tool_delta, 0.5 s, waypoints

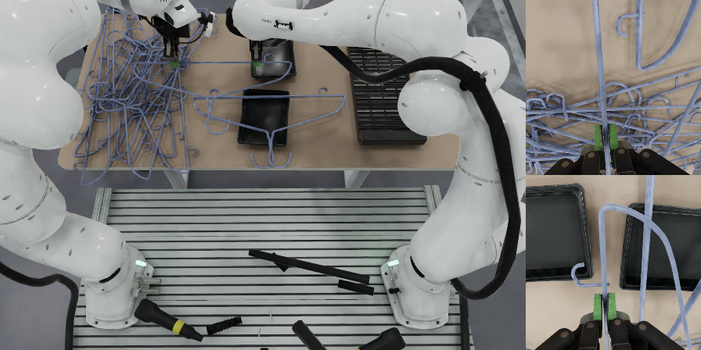R -20 819 730, 0 100 0, 1 0 -100, 4. L -252 818 728, -8 99 -11, 2 -11 -99, 5. Camera 945, 0 91 42, 100 0 0

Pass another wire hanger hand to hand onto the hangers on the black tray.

R500500500500500500496 L495507467499504476515
